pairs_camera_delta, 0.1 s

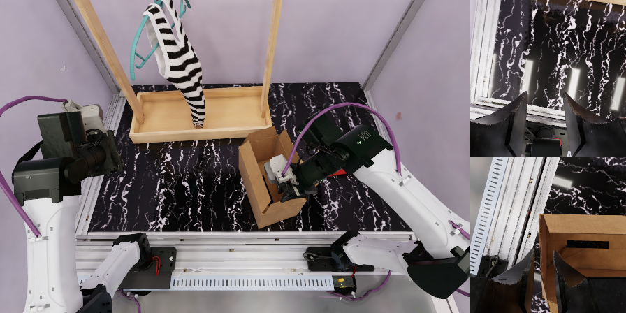R 125 106 644, -65 56 51, -30 -81 51, 22. L -323 14 649, -12 -22 97, 98 -16 8, 43. Camera 853, -2 -51 -86

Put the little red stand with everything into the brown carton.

R: position x=-8 y=-15 z=-19 rotation rx=+2.6 ry=-6.6 rz=+2.0 grip=+1 | L: position x=+0 y=+0 z=+0 rotation rx=-0.1 ry=+0.0 rz=-0.1 grip=+1
